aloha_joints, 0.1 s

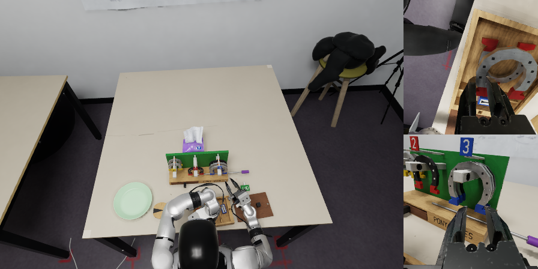R joints -16 -30 13 15 28 -26 19, 354 -146 103, 89 44 13, 42 -90 12, 23. L joints -97 8 -79 28 31 -84 -62, 202 -48 54, -1 -1 -100, 93 37 -1, 12. Camera -88 2 1150, 57 -3 -82, -7 -100 -1
[-1.692, 0.139, -1.382, 0.482, 0.538, -1.474, -1.089, 0.15, -0.272, -0.519, 0.227, 0.257, 0.488, -0.459, 0.333, 0.28]

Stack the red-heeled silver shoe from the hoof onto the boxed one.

[-1.588, 0.093, -1.310, 0.532, 0.707, -1.509, -1.079, 0.00, -0.272, -0.519, 0.227, 0.257, 0.488, -0.459, 0.333, 0.29]
